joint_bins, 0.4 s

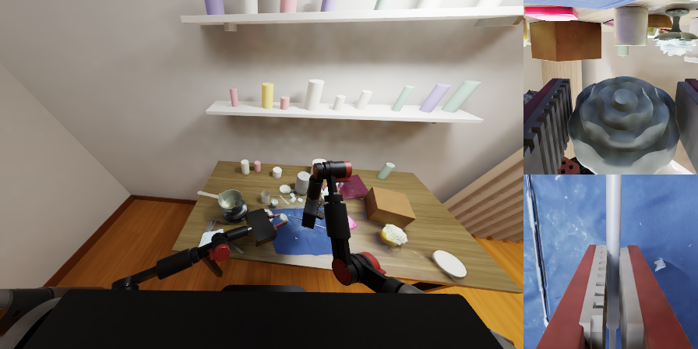R joints 138 -112 -88 -77 -27 128 111, 432 -198 109, -3 -10 -99, -93 37 -1, 4. L joints -99 -87 155 -83 -39 5 -151, 462 -87 81, 40 -90 -17, 91 41 0, 39. Torso joints 538. Base. Camera 106 -2 704, 73 2 -69, 1 -100 -1

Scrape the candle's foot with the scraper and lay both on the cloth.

128 130 135 141 133 114 129 0 145 109 95 116 134 174 152 0 128 128 128 128
